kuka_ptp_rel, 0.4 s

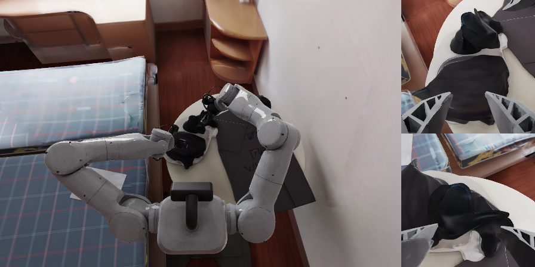R joints -148 70 124 -75 98 19 39, 541 -46 199, 17 47 -87, 94 -34 0, 78. L joints 136 43 -136 -131 -148 19 46, 391 94 199, 46 -19 -87, -37 -93 0, 43. Camera -84 -33 1200, 46 1 -89, 1 -100 -1

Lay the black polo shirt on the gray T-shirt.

R: PTP_REL {A1 -3.11, A2 2.75, A3 0.78, A4 2.90, A5 0.96, A6 0.01, A7 -1.18}
R: GRIP(36.6)
L: GRIP(43.5)
